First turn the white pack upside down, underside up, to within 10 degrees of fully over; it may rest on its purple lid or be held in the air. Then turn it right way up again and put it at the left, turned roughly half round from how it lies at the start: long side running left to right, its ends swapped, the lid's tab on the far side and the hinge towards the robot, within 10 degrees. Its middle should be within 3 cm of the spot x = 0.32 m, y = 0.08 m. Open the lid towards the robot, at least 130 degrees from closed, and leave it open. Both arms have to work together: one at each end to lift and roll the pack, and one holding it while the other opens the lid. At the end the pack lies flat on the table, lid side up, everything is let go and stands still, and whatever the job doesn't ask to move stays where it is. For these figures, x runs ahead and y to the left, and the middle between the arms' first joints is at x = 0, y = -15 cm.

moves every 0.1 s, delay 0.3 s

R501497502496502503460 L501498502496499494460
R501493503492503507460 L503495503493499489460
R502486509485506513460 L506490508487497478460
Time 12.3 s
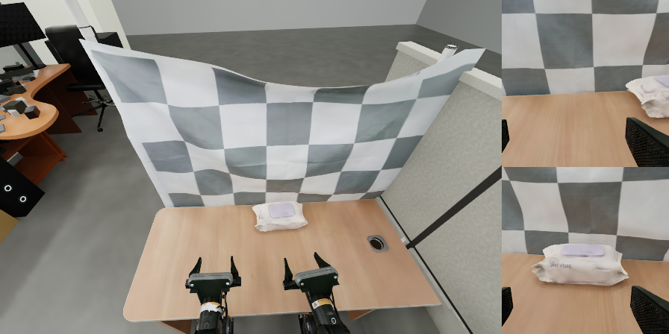C545 R537679319483523596599501517100 L465675318495523597600507504100

R504481514481508518460 L508486512482496470460
R505480521479511522460 L510485518480493466460
R505481525478512524466 L512487521478492465464
R506485530478513524482 L513491526478491465480
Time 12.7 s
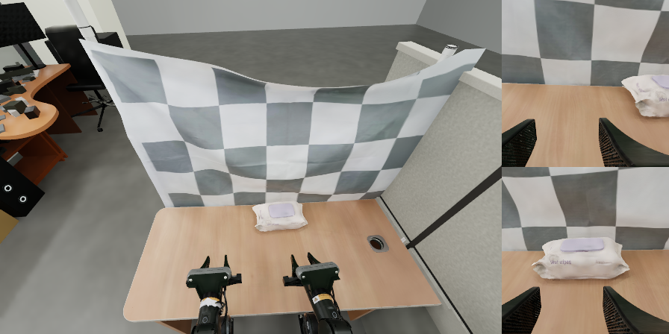C545 R537676321485535592599513511034 L466674320499537593599490505036

R508488533478513524500 L514493529477489466500
R510492537478514525500 L516497532476488467500
R512495540479514525500 L517499534476488467500
R514500543480514525500 L519503537475487468500
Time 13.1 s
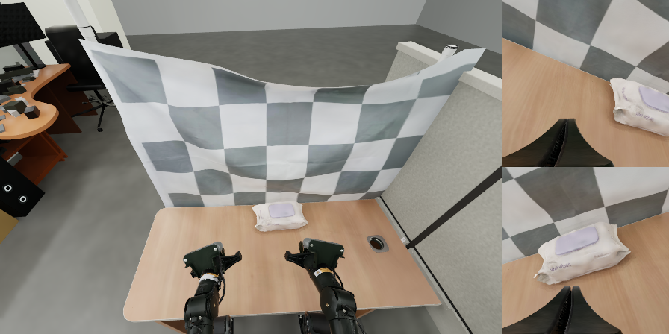C545 R538671329486555582592538490000 L469670328508558581588457522000

R516504545480515525500 L520506539475487469500
R519510546480516526500 L520510541474485470500
R521514547480516526500 L520514541474485471500
R524519546481516526500 L521519542473484472500
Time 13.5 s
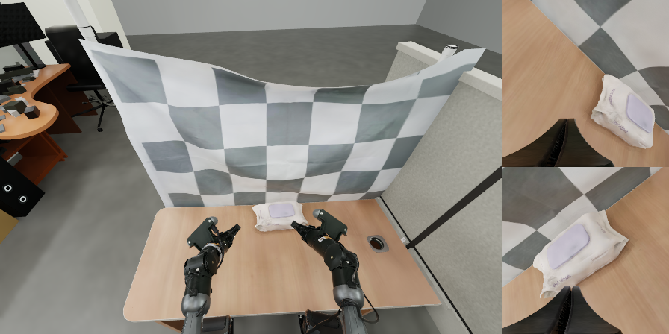C545 R542670343482570569575555464000 L473672341522574564564440548000

R526523546482517526500 L521521542473484472500
R529530544482517527500 L521527542472483473500
R531535542482517527500 L522530541471483474500
R529535535484515525500 L520531536473484477500
